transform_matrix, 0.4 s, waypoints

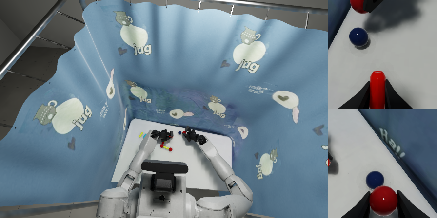R 573 -163 65, 50 59 -63, 78 -62 3, 33. L 534 -42 36, 19 -71 -67, -98 -14 -14, 18. Camera 53 12 1400, 49 2 -87, 9 -100 2
right matrix: 0.376 0.781 0.498 0.573 0.509 -0.623 0.594 -0.163 0.775 0.030 -0.632 0.065; gripper: 0.033
left matrix: -0.004 -0.981 0.194 0.534 -0.688 -0.139 -0.712 -0.042 0.726 -0.136 -0.674 0.036; gripper: 0.018

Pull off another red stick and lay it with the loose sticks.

right matrix: 0.514 0.560 0.649 0.577 0.357 -0.828 0.432 -0.177 0.780 0.010 -0.626 0.050; gripper: 0.027
left matrix: 0.126 -0.944 0.304 0.521 -0.667 -0.308 -0.679 -0.018 0.735 -0.117 -0.668 0.067; gripper: 0.004
